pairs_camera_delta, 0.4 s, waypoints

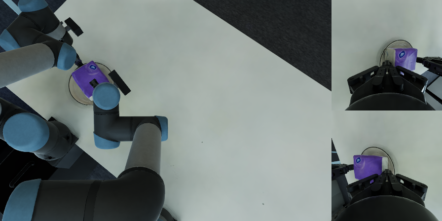R -244 -64 1043, -27 -8 96, 59 77 23, 1. L -337 -181 1067, 27 52 81, 59 58 -57, 1. Camera 1059, 0 -24 -97

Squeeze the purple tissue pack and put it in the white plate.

R: position x=+3 y=+3 z=+7 rotation rx=+0.4 ry=-0.2 rz=+0.1 grip=-1 | L: position x=-3 y=+3 z=+10 rotation rx=-0.4 ry=+0.2 rz=-0.1 grip=-1
